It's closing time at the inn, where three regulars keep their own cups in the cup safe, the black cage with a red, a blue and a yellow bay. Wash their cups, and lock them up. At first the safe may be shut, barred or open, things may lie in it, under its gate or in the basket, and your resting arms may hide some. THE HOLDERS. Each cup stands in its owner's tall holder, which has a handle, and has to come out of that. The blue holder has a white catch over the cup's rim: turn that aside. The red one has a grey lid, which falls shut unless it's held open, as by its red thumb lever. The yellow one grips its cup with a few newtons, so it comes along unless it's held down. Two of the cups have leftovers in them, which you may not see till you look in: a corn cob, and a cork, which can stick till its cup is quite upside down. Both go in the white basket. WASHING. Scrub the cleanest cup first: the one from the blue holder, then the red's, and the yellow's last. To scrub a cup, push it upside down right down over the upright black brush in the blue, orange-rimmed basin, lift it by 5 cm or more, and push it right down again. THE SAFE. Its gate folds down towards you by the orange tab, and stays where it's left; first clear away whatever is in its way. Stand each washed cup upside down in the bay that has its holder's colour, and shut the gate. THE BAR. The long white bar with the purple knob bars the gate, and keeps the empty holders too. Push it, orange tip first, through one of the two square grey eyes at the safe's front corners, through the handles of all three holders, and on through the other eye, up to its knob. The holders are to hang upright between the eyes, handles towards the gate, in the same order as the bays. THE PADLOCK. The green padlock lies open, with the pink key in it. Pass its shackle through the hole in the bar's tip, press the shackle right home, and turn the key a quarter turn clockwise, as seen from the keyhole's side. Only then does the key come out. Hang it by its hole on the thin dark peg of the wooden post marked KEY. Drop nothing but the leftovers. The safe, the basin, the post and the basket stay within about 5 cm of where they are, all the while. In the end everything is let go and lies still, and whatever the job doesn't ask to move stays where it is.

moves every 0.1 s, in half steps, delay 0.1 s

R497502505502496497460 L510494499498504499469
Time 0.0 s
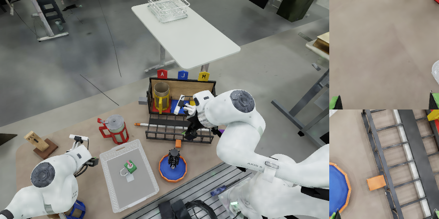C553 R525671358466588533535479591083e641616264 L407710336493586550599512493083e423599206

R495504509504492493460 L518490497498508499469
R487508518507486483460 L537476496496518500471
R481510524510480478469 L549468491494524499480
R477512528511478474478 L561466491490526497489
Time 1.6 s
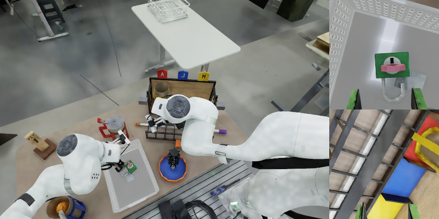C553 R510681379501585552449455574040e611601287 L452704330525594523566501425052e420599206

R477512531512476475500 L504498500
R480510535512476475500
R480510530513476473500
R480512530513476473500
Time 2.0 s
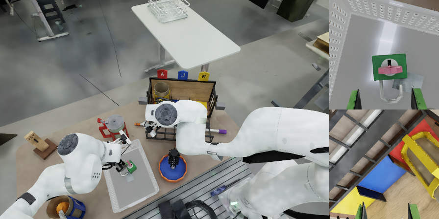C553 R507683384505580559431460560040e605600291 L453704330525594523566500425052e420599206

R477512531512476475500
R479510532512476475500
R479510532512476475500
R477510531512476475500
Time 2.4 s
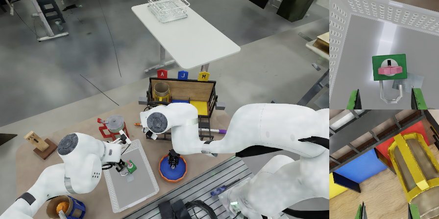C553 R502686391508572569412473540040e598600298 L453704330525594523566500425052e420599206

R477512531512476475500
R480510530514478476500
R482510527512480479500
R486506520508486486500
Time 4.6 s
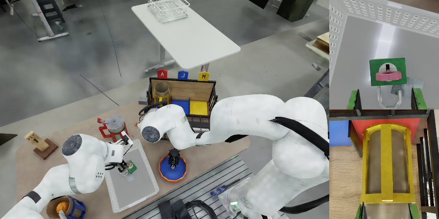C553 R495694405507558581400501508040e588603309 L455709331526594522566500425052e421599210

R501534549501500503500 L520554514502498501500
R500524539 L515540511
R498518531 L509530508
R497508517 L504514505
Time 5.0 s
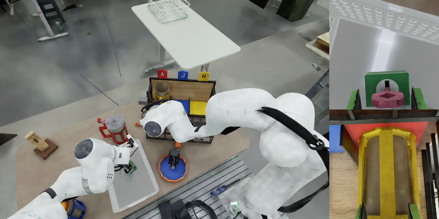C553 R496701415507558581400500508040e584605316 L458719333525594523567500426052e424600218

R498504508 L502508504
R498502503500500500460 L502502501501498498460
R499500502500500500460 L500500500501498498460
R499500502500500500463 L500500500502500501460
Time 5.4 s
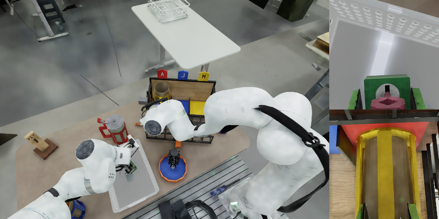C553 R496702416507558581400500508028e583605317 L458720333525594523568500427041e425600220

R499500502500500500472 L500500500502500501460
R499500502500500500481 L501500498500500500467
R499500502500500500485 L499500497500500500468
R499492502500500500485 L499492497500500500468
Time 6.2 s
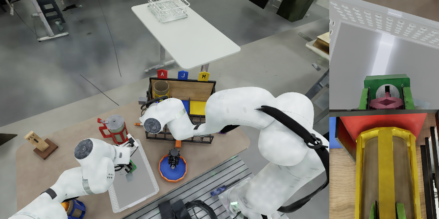C553 R495696416507558581400500508015e585604315 L459715333525594524568500427032e424600217

R503474499 L498476499
R500490500 L500490500
R500494500 L500494500
R501494498
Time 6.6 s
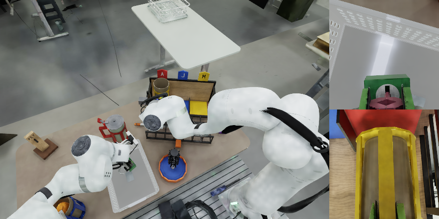C553 R495693416507558581400500508015e586604314 L459712333525594523568500427032e423600214

R501496498
R501496498
R501496498
hold
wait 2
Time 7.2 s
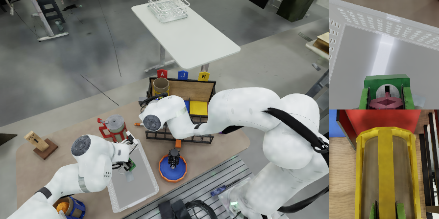C553 R495693416507558581400500508015e586604313 L459712333525594523568500427032e423600214

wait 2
R501496491 L494484499500502500490
R501494482 L486470496
R501488466 L477448491500506500490
R501486459 L472440488500508500490
R503486460 L472440488498508499490
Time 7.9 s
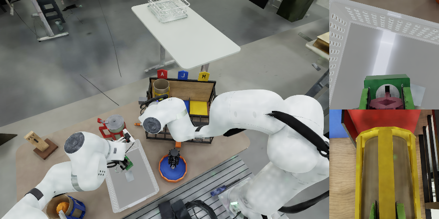C553 R495691410507558581400500508015e588603310 L455702332526594523565501424032e421599208

R503488463 L472440488498506499490
R502488462 L474440489500506500490
R501486459 L474436489500508500490
R500490472 L482460492
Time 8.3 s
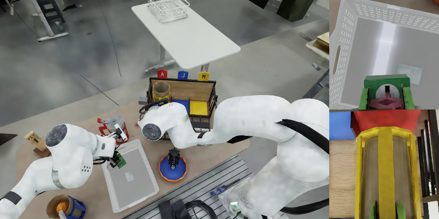C553 R496688403507558581400500508015e591602306 L450691330527594522562500422032e418600202

R502486469 L475464492500506500490
R499478458 L467460490500510500490
R498474455 L466456487500508500490
R496464459 L464474486498510499490
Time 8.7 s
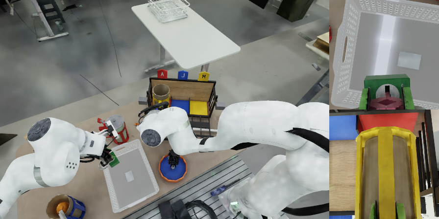C553 R495683393507557582400500508015e594601300 L442680327528594520558500418032e416600197

R491456467 L468498488500512500490
R486446460 L459498488501510498490
R487442458 L460494486501510498490
R487448462498502499490 L464498482500510500490
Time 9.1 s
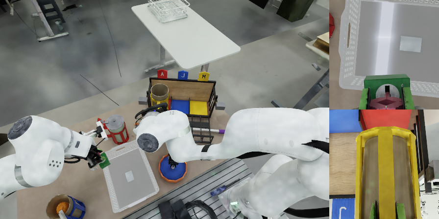C553 R494675386507558582400500508015e597600296 L435679325529594518552500415032e414600195

R486444464 L462502485500510500490
R490460473 L476502490501508498490
R492460474 L474502489501508498490
R488454472497502501490 L469502489500508500490
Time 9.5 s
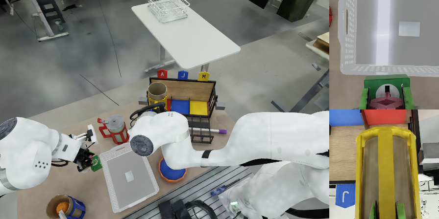C553 R492665379507558581400500509015e600600293 L428679322530594516547500412032e413601193

R484438460 L460500486500510500490
R491456472 L474498489501508498490
R488464477 L474500489499508497490
R481458473498498499490 L464502486500510500490
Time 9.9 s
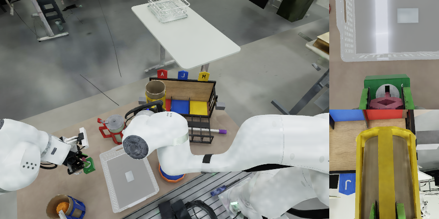C553 R490655372508559580400500510015e600600291 L422679319531594514542500409032e412601191

R476446461 L455500486500510500490
R467464462499490497490 L450498482501514498490
R453486470500482496490 L445500479499516497490
R438504475499474495490 L434500478500516500490
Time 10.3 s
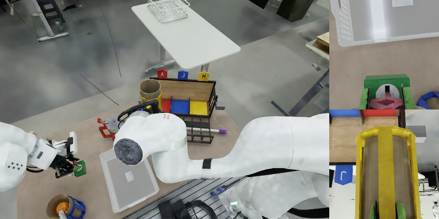C553 R484647364504560580400502504015e600600291 L412679316532594512534500406032e411602191

R434510478499472495490 L436500479500516500490
R433516480500472496490 L440502479500516500490
R434516478501472494490 L436502479499516497490
R432514477501472494490 L438500480500516500490
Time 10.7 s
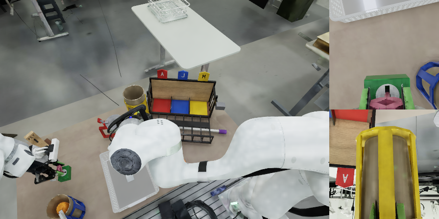C553 R469650357489561579402507481015e596600294 L396679310533594507522500402032e409602191

R431512479499472495490 L438500480500518500490
R431514479499470495490 L438502480500516500490
R434514478499470495490 L438504480499516497490
R434514478500472496490 L446516485500514500490
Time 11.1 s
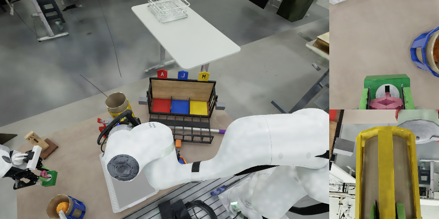C553 R456653352475562574409512460015e591601297 L383679305534594504510500401032e408602193

R432516477500472496490 L454528487500512500490
R430516478500470496490 L464548491500510500490
R432514477499470495490 L468558491501508498490
R434512478499472495490 L474566494501508498490
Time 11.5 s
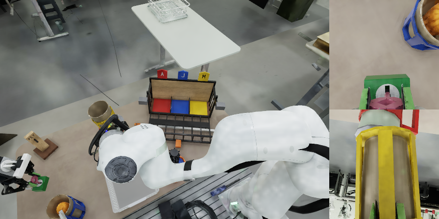C553 R444656347464564568419515443015e587602300 L375686302534594501504499400032e407601197

R433514475499472495490 L475564495501508498490
R432518474499472495490 L476562498503508499490
R433516475499472495490 L476564498503506499490
R434516478499472495490 L477564496501506498490
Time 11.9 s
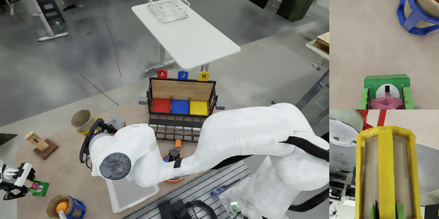C553 R429660340453566558435519426015e579605305 L369701299534594499498499400032e407601204

R436518479499472495490 L474564497501506498490
R444530486497478501490 L481560501503506499490
R452540491497482505490 L486560501
R461554500497486510490 L495554501
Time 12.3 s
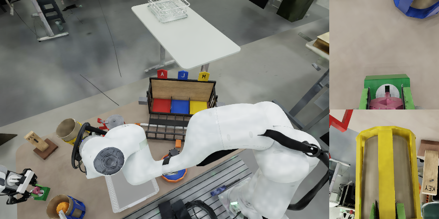C553 R419665336445568549448518416015e572608309 L365712298534594497494499400032e408601211

R466560506495490513490 L498548503
R470564508494490515490 L501534505
R469564505494490515490 L500524504
R469562505495490513490 L500510504
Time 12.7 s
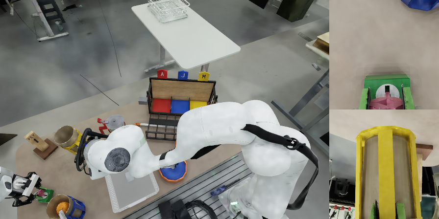C553 R413678337436565541454511412015e567612314 L364720298534594498494500400032e409601217

R468560502495490513490 L500504504
R467560504494490515490 L501502503
R469558505495490513490 L501502503
R479536504498494508490 L501502503
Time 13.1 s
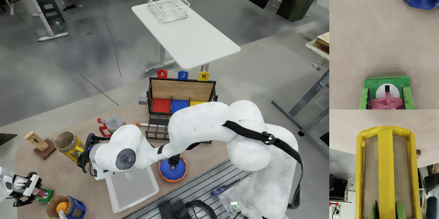C553 R407692337428561534460504409015e560617318 L364721298534594498494500400032e409601218

R486528501499496506490 L501502503
R489526498499498506490
R490538501497496505490
R489534503
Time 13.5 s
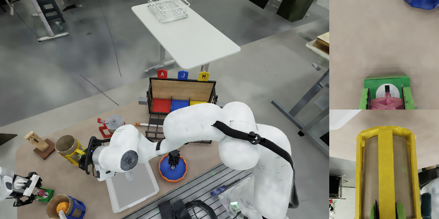C553 R405700338425559531462501407015e556621320 L364721298534594498494500400032e409601218

R493520500
R497518498
R497516501
R496516502
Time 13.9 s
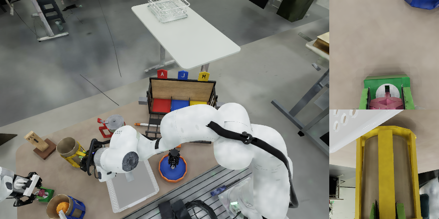C553 R404704337424558530463501407015e553623321 L364721298534594498494500400032e409601218

R497510501
R497510501
R497512501
R497514501
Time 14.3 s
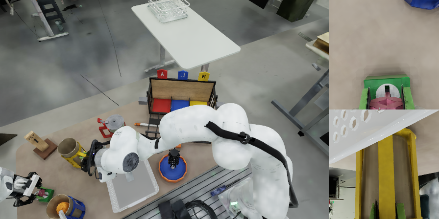C553 R404706338424558530463501407015e553624321 L364721298534594498494500400032e409601218

R497508501
R499502502
R499502502
hold
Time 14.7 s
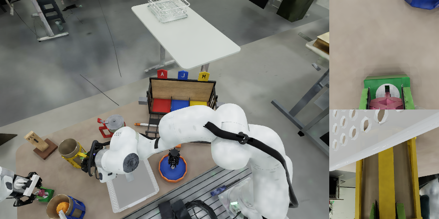C553 R404707338424558530463501407015e552624321 L364721298534594498494500400032e409601218

hold
hold
hold
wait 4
L500500500500502500520
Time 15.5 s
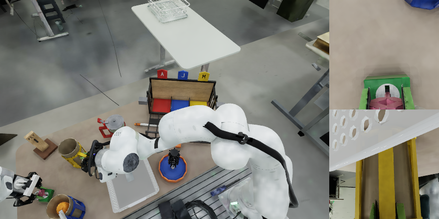C553 R404707338424558530463500407015e552625321 L364721298534594498494500400032e409601218

L500500500500502500520
L500500500497500501520
L500500500500500500514
L493480500500500500506
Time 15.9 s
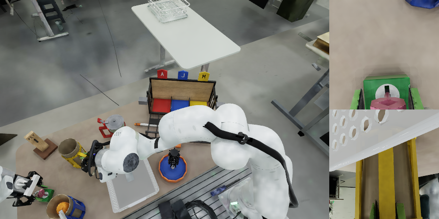C553 R404707338424558530463500407015e552625321 L364722298534594498493500400053e409601218

L489466498
L496438491499506502480
L507422483500512504480
L538420471503520511482
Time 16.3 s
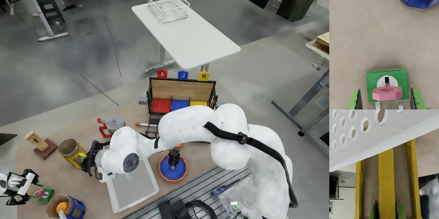C553 R404707338424558530463500407015e552625321 L363713298533594497490501400046e408601212

L559430458505528515491
L581440452506532517500
L580442450506532517500
L581440452506532517500
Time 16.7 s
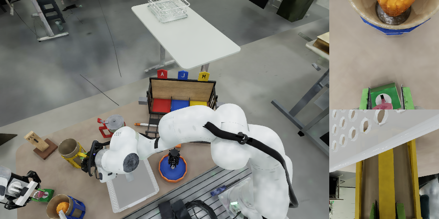C553 R404707338424558530463500407015e552625321 L377698291524597496468504405032e406604187

L581440452506532517500
L578442453506534517500
L578440453508534518500
L575442455506532517500
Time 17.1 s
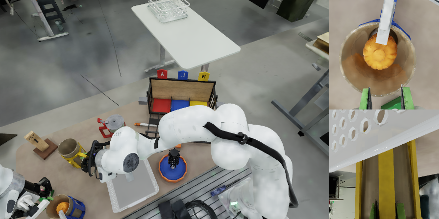C553 R404707338424558530463500407015e552625321 L394685282511599497444504417032e407611166

L572446456506528517500
L550462469504520514500
L534474478504514509500
L510490490501506503500
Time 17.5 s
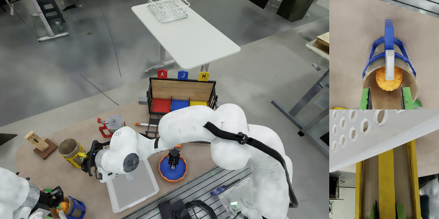C553 R404707338424558530463500407015e552625321 L408675274501600500428500430032e406619156

L503496495
hold
hold
hold
R500500500499500502525 L497508498
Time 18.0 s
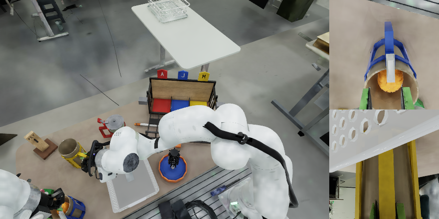C553 R404707338424558530463500407015e552625321 L409674274501600500428500431032e405620155

R500500500499500502525 L498516496
R500500500500500500525 L499534495
R500500500500500500517 L498546492502502501500
R513490494500500500508 L497552494
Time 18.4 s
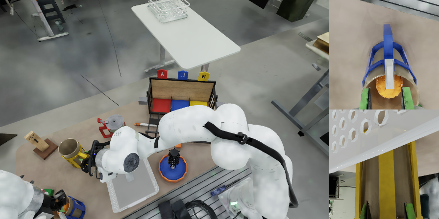C553 R404707338424558530463500407040e553624321 L409681272501600499428500431032e405620154

R527480490 L498550496
R545462487498506499540 L497538501
R554454487497510498540 L497528501
R541468489498508496540 L496512500
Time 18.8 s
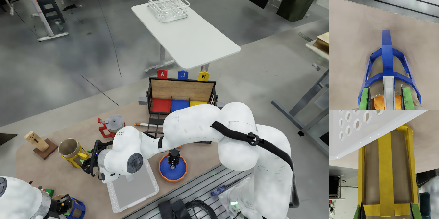C553 R409702336424558531461499408047e557620319 L409688272501600499427500431032e405622152

R533468496493516496531 L496506500
R528464504488528493523 L497502501
R532448505487534490514 L497504501502500501468
R534448501485534489506 L497502501502500501468
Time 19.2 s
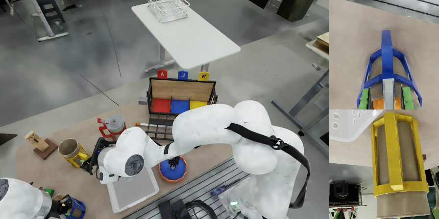C553 R416693336432562538447494415081e564613314 L409690272501600500427500431031e405622152

R529454505484534491500 L497500498501500503470
R527456509484534491500 L497500498501500503479
R525452508484534491500 L498500499500500500488
R526450503484534491500 L498500499500500500492
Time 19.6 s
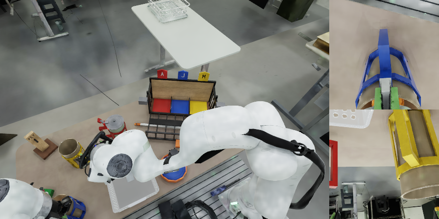C553 R421683337446571546427488433083e569609310 L409690272500600500427500431008e405622152

R526452503484534491500 L498500499500490500492
R526452503484534491500 L500500500500480500492
R525450505484534491500 L500500500500466500492
R524450507484534491500 L502500501500456500492
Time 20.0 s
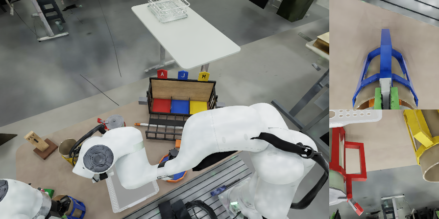C553 R427672338463579549412486455083e570609308 L409690272500600500436500423008e407622152

R523454504483534493500 L502500501500452500492
R523452504483534493500 L502500504500452500492
R523450504484534491500 L502500504500454500492
R521450503484534491500 L502500504499454502492
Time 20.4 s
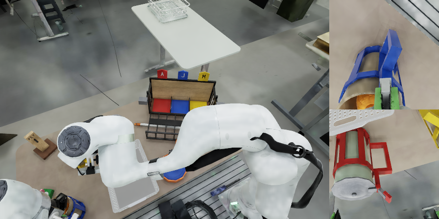C553 R433660340482587546402488484083e565612308 L409690272500600500471500404008e414620152

R521452503484534491500 L502500501500454500492
R522452506484534491500 L502500501500454500492
R523456504481532493500 L502500501500452500492
R522462506477530496500 L503500502500454500492
